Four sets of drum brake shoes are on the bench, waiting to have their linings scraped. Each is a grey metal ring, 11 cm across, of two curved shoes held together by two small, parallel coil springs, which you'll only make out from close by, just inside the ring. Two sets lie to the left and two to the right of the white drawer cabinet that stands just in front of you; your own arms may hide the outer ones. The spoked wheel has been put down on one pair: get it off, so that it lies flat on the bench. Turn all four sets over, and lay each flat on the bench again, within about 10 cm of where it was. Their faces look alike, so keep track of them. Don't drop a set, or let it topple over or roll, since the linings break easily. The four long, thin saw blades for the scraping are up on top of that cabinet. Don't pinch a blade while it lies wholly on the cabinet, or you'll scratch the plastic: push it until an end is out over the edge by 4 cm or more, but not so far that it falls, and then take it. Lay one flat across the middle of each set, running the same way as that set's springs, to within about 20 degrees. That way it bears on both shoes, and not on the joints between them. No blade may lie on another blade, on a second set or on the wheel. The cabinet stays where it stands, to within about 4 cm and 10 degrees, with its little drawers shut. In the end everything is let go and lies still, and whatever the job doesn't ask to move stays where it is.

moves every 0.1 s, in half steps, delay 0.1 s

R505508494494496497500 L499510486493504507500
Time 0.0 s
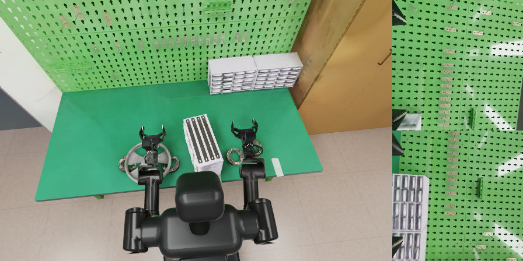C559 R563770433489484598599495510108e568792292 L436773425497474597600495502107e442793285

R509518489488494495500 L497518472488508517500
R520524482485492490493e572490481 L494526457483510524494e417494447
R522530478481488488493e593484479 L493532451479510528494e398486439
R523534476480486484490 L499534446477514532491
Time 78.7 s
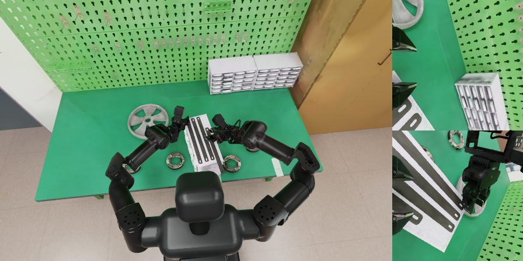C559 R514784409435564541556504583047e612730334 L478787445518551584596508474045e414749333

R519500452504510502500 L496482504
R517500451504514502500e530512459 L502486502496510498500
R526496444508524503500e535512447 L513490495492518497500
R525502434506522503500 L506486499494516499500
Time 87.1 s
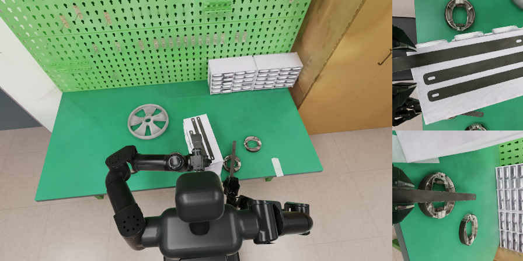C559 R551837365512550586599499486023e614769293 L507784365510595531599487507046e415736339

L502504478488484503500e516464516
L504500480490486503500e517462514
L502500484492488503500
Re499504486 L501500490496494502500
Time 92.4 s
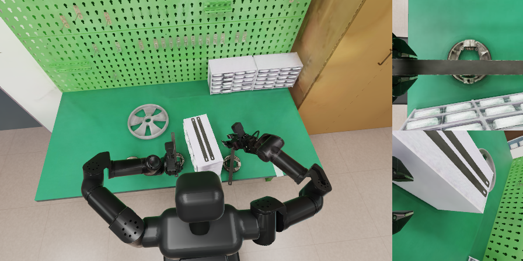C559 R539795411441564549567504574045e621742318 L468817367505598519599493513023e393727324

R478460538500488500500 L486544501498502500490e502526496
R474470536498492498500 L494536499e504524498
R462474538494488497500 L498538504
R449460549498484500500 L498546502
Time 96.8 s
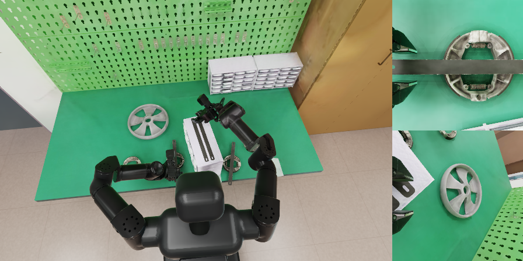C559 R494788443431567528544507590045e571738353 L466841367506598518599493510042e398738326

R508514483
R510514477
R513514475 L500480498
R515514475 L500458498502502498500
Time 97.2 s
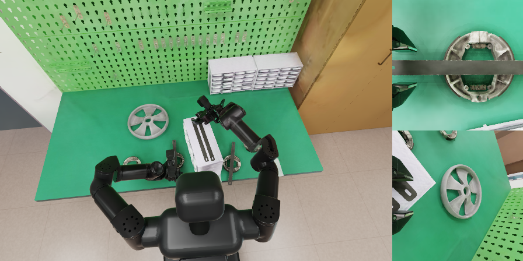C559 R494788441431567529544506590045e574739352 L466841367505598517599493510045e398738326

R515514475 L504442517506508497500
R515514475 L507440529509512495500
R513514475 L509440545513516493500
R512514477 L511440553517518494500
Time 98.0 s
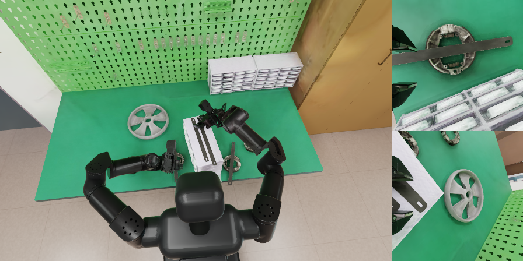C559 R497788434431567529544506590046e582741350 L469822377516595527599486490045e394730325

R512514483 L504456541513512495500
R512514481 L504450545515516495500
R510514483 L502454542513512495500
R510514483 L500454538513512495500
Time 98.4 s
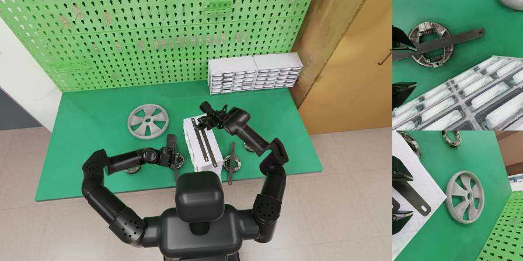C559 R498788431431566529544506590046e584742349 L470814385523591533596484478045e394725325

R512514479 L502446544517516496500
R512514481 L502450540515512495500
R510514483 L500450540513512495500
R510514481 L500444544515516495500
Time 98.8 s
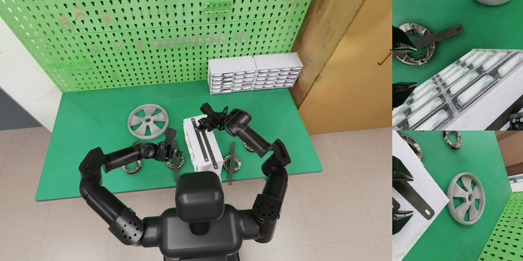C559 R498788428431566529544506590046e587743347 L471804392531587538592482465045e393721325

R510514481 L500448540514510497500
R512514481 L502452540515510495500e498494498
R512514479 L507448545515516493500e500496500
R510514483 L504454541513512495500
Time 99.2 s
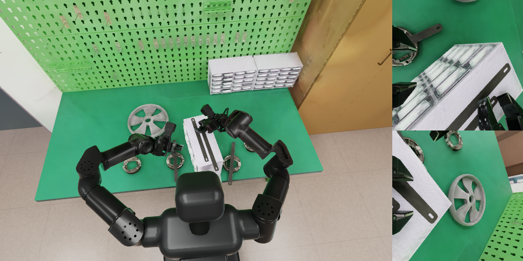C559 R499788426431566529544506590046e589743346 L472796400538582543588483455045e393719325

R512490479 L513454550515512495500
R515466473496504498500 L522448565519516494500
R522468460504514502500 L526454565517514496500
R526478446508520505500 L526468557512510497500
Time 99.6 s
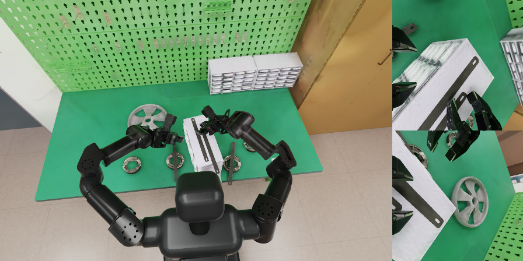C559 R501785421432567530547507588046e593744344 L475787410546576547582485444045e396717327

R531504429504522502500 L527474553512510497500
R519502456502512502500 L515482534508504497500
R519502456504514502500e526536458 L522488538506504499500
R526500446508526503500e532546443 L535490552508506497500
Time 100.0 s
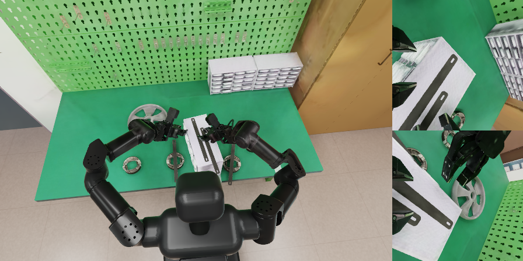C559 R506783411436565542558505581046e602749336 L480783419550572549578488439045e401717332

R520506442506522505500 L535490548508506497500e536514526
R520506446506522505500 L531496547508504499500
R524502444508526503500 L541496556508506497500
R519506448504520502500 L536498546506504497500
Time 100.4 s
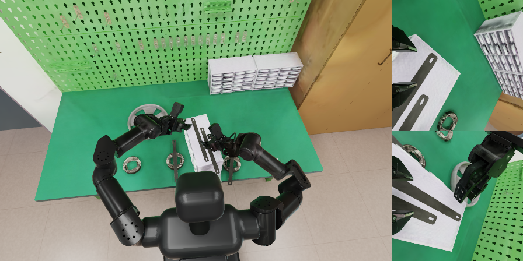C559 R510783401444560557572502569046e607757325 L487781429553568551575490434045e409718337

R520506444506524503500 L530502545506502499500
R525504436510532503500 L533508550506504499500
R512508445504518502500 L525506533
R516510445504520502500 L514516522
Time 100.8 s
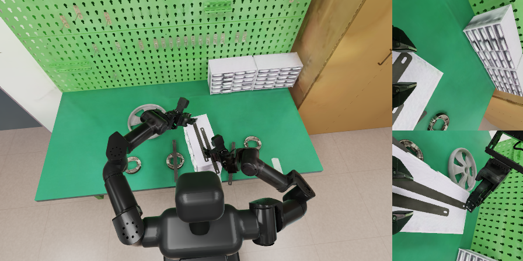C559 R514783390454555570584500555046e612761315 L494782438556565552572492431045e418720342

R526500442510532503500 L514522524
R512508445502518502500 L513520515
R509512447500510502500 L503508506
R519506450502514502500
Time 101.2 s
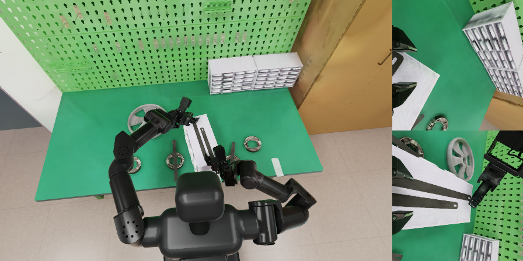C559 R518783381466551579591499540046e613765306 L496785442556565552572492432045e423722344

R518512444500512500500e507512452
R515510453500510500500e504512460
R507506469500506502500
R507504475500504502500
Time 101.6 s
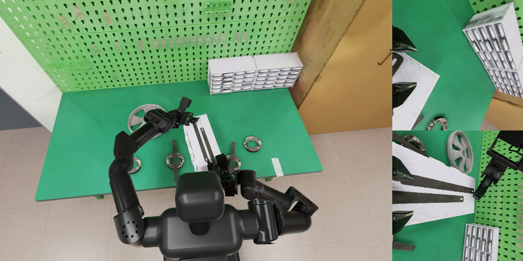C559 R521784372472549582595499532046e615767299 L496785442556565552573492432045e424722344

R508504477
R506506477
R506504482498502498500
R506504482
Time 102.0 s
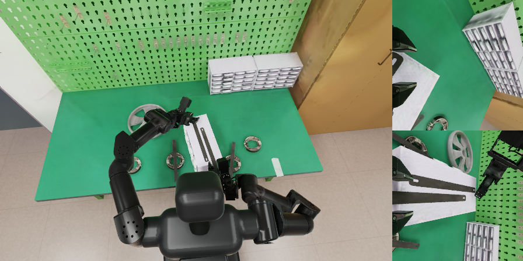C559 R523784368474549583595499531046e616766295 L496785442556565552573492432045e424722344

R504504482
R506504482
R503504486
R501502492
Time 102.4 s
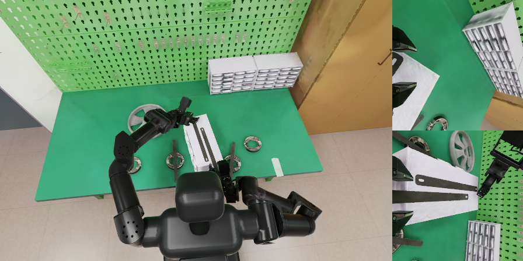C559 R524784366474550583595499530046e617766294 L496785442556565552573492432045e424722344

R500502496
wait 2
R502510498
R504518498
R504528498
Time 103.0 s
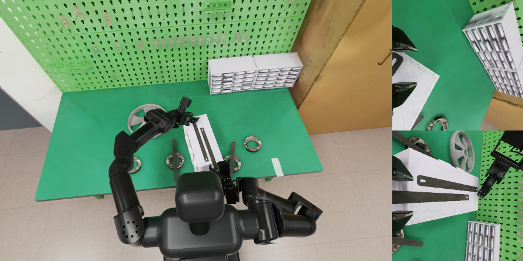C559 R524785365474549583595499530046e618765293 L496785442556565552573492432045e424722344

R504530500
R502526498
R502524498
R502516498498500500460
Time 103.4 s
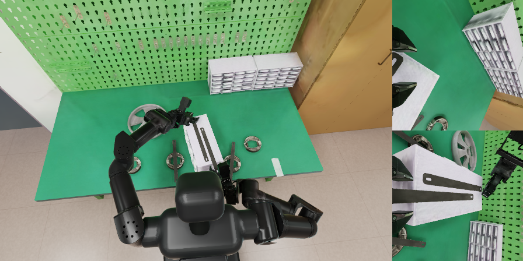C559 R524790365474549583595499530046e618765291 L496785442556565552573492432045e424722344

R502508500498500500460
R502502500500500500466
R502502500500500500478
R502502500500502500478
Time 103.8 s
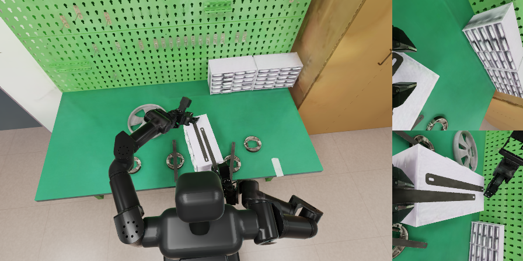C559 R524791365474550583595500531023e618765290 L496785442556565552573492432045e424722344

R502502502500502500477
hold
hold
L500508498
L502514496
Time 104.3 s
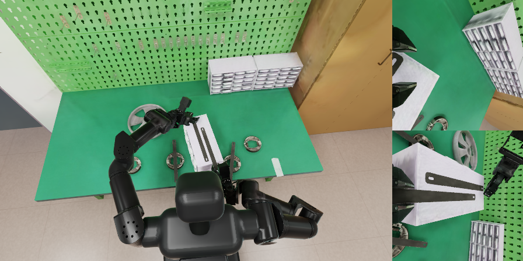C559 R525791365474549583595500530023e618765290 L496785442556565552573492432045e424722344

L501520494
L501518494
R507478493 L500514496
R515452489 L500514496
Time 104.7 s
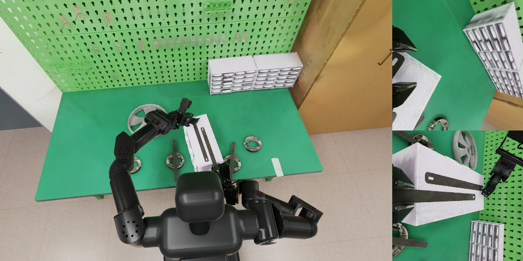C559 R525791365474550583596500530023e619764290 L496787442556564552573492432045e424724344

R537456510502502500490 L501512494
R557474532 L503512490
R567492535502504498490 L503512486
R569496535502504496490 L504512482
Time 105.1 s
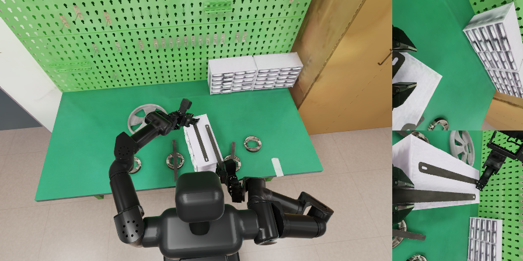C559 R533785367475550583596501529023e625753291 L497787442556564553573493432045e423724344

R567498535 L504512480
R569500535500504496490 L506512479
R546500523 L504512480
R544498523 L504512480
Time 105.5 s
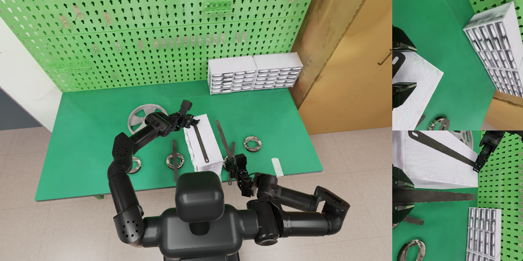C559 R545785374478550584597500526023e633734292 L497787439556564553573493432045e421724343

R553498530502502500490 L504512480
R567500535 L506512479
R544502521 L504512480
R544510521498502496490 L504512480
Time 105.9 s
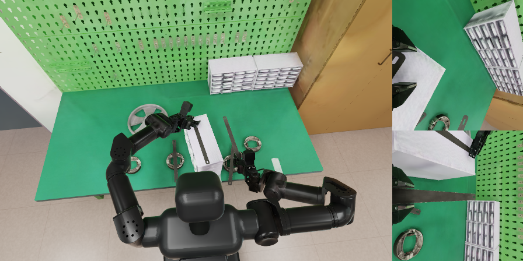C559 R556784380479549585597500524023e634717297 L498787437556564553573493432045e420724343

R552514525 L504512480
R565512535500504498490 L506512479
R544508523 L504512482
R538516522 L504512480
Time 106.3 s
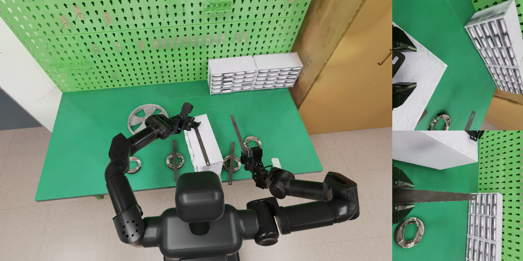C559 R566788385481550584597500522023e633709299 L499787435556564553573493432045e418724342

R546526527502502500490 L504512478
R557534530 L504512476
R534522518500504500490 L504512482
R530530517 L504512482
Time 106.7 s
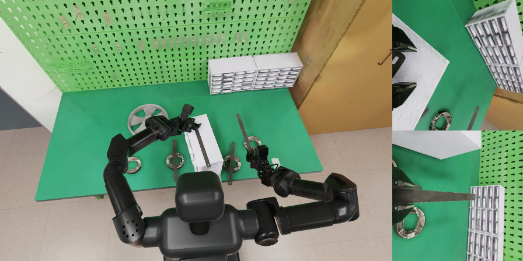C559 R575793390482550585598499521023e633712298 L499787433556564553573493432045e417724341

R534542522500504502490 L504512478e490514495
R542552522 L506512477e489514493
R524530517 L504512482
R523534514502504500490 L504512482
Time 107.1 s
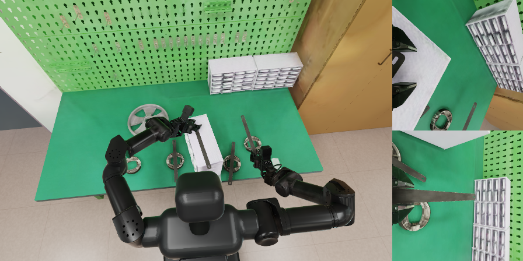C559 R583802393484551585598500519023e634721295 L500787431556564553573493432045e415725341

R524546519 L504512480
R530558519502504502490 L504512476
R522532516 L504512480
R520532516502504502490 L504512480
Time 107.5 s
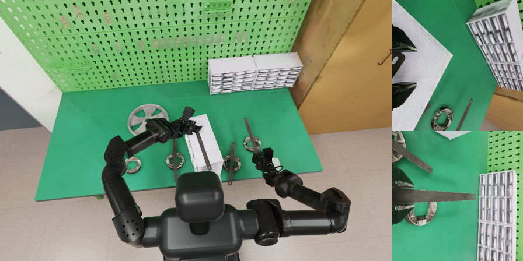C559 R588812396486550585599499517023e633733291 L501787429556564553573493432045e414725340

R524546519 L504512478
R530560519500504500490 L504512476
R520536516 L504512482
R511538513502504500490 L504512480
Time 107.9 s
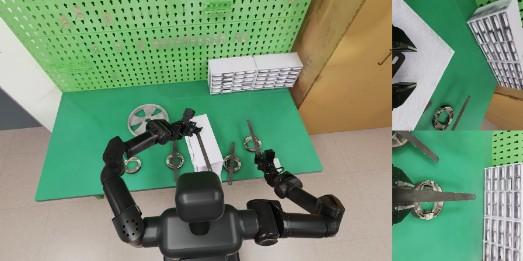C559 R594823398488551585599499515023e631743289 L501787426556564553573493432045e413726339

R509552513 L507512475
R506548505 L506512477
R501538506 L505488474
R499540508502502502490 L505464472494498501500
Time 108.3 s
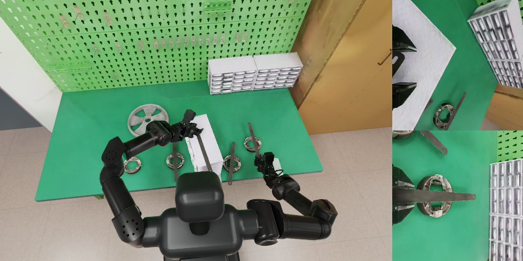C559 R596832400489550586599499514023e627752288 L502787423556564553573493432045e412725339

R496528504 L511468455486486503500
R496504504 L518484438479478504500
R497490506 L517500447484488502500
R497492506 L517500449484488502500
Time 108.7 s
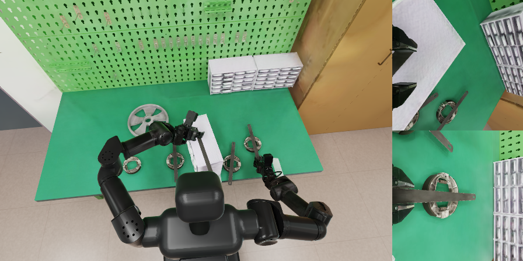C559 R596838400489551586599500512023e624757288 L504783414548571551580488441045e411723338

R497492506 L514502437476480504500
R497492506 L517500447484488502500e504518500
R498494504 L517500451484486502500e506524501
R498494504 L519506436474476501500
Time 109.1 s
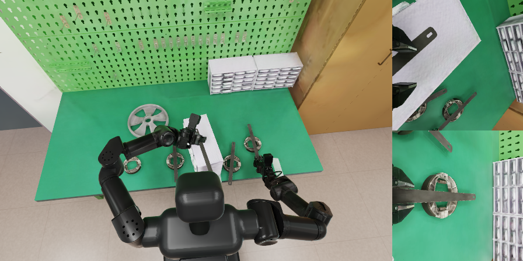C559 R595837400489550586599500513023e624757288 L506783404540579547587484454045e412724339

R500496502 L523504430474476503500
L521504432474476503500
L520504438474474503500
L520504442474474503500
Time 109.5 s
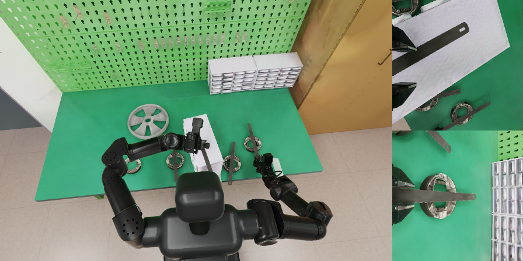C559 R595837400489550586599500513023e624757288 L509784392528588538595480476045e415727340

L520504444474474503500
L518504444474474503500
L518504444474474503500
L518504444474474503500
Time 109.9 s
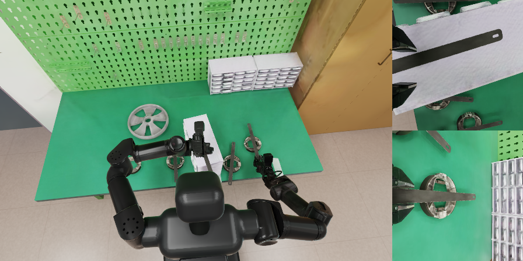C559 R595837400489550586599500513023e624757288 L512784381518595525598481500045e419730342

L518504442478478502500e519490508
L516504443482484502500e515482508
L509502455487488505500
L508502465490490503500
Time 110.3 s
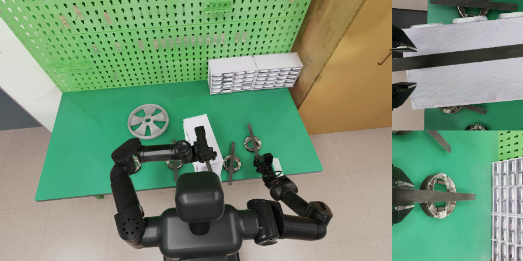C559 R595837400489550586599500513023e624757288 L514785370513598513597484519045e423729343

L507504469492494501500
L507502473494496501500e508488505
L507502475494496501500e508484505
L504500482
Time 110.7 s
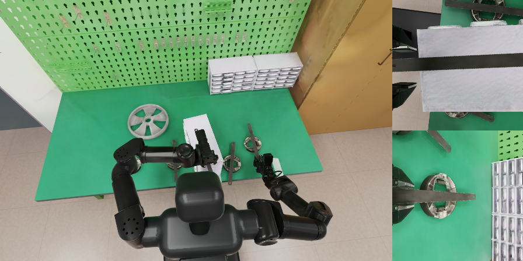C559 R595837400489550586599500513023e624757288 L516785365511599509596487525045e425729344

L504502482498498502500
L502502482496498502500
L504502480496498502500
L503502486
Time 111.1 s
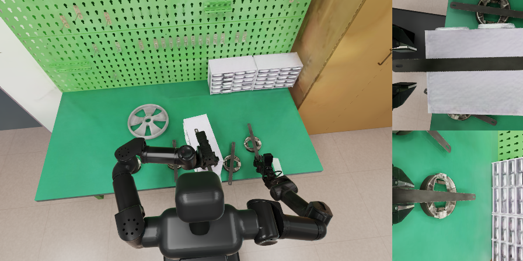C559 R595837400489550586599500513023e624757288 L516785362510599507595489527045e426728344

L503502490
L499502494
L499502494
L500502496
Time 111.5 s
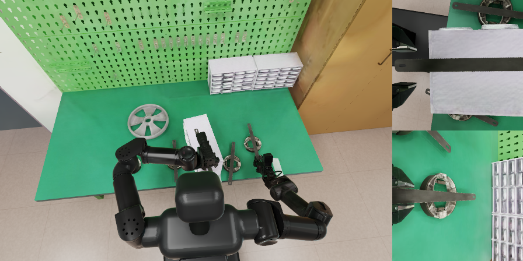C559 R595837400489550586599500513023e624757288 L517785361509599507595489528045e426728344

hold
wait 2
R498508502 L500510500498498500500
R496518504500502500490 L502520500
R494524503 L502524500500498500500
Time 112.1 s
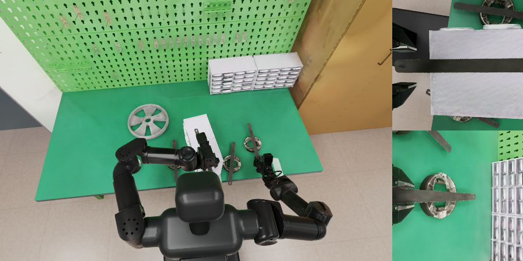C559 R595837401489550586599499513023e624758288 L517786360509599506595489528045e426729344

R494526503 L502524502
R496516502500502500523 L502520500
R498508500500502500523 L502518500
R498504500500500500520 L502510500500498500460
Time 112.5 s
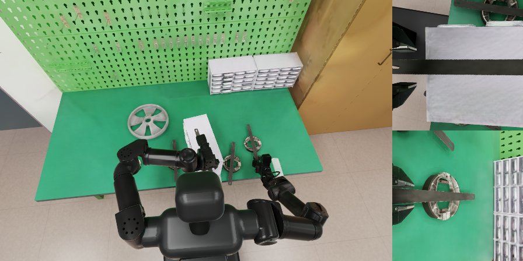C559 R595840401491549586599499511039e622761288 L517791360509599506595489529045e427731344

R498504500500500500506 L500504502500498500460
R498504498 L502500502500500500466
R498506498 L502500502500500500478
R500504498 L500500500500500500478
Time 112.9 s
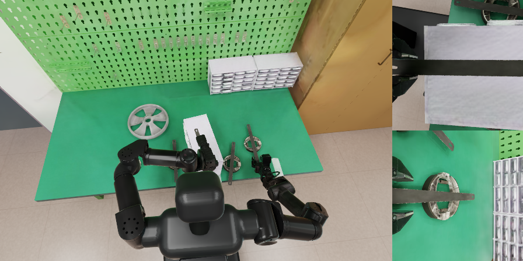C559 R595841401491549587599499511045e622761288 L517791360509599506595490530023e427731344

L500500500500500500478
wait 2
R500478500
R500456500
R503436490
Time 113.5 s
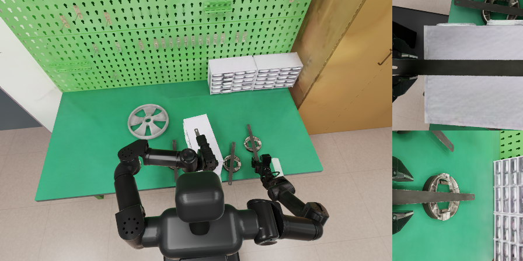C559 R594839401491550586599500511045e623759288 L517792360509599506595490530023e427731344

R502432476
R504430460 L494476499
R503430448 L488452499
R502450456 L463458504
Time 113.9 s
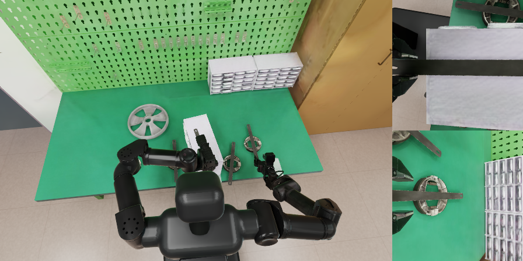C559 R595824396491549587599500510045e630745287 L516789360509600505595490530023e426730344

R499472468 L439480504
R500480478 L430494501
R499488488 L432496501
R499496494 L432496501
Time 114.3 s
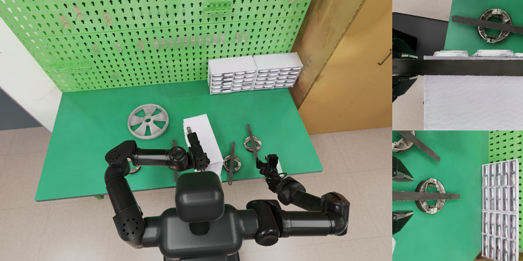C559 R596817390491549587599499511045e634732289 L504786360509599505595490530023e415728340

L427496503502498498490
L456496502
L456496502
L441496502e451482465
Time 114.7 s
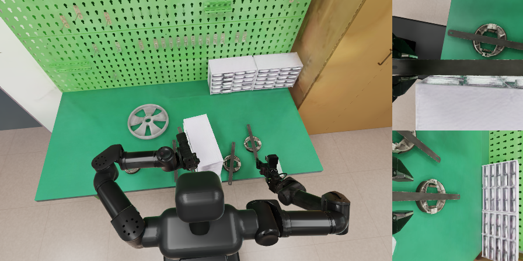C559 R596817390491549586599499511045e634731290 L492786360509599506595489531023e404727333

L425496504e442480454
L454498501
L456498502500498500490
L440498500
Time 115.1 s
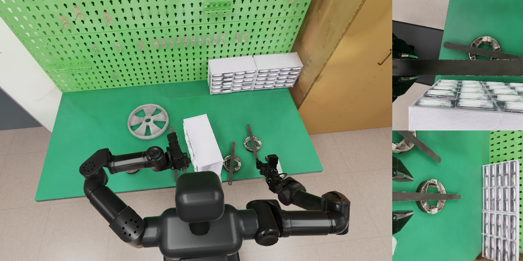C559 R596817390491549586599499511045e634731290 L480785360510599506595489530023e394725325

L425498502
L456498502
L456498502
L440498500500498500490
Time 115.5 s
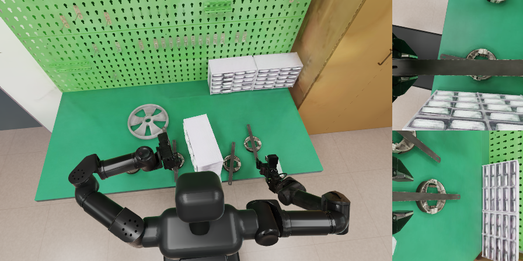C559 R596817390491549586599499511045e634731290 L470785360509599506595489531023e387724318

L425500504
L455500504
L453504503
L439508502
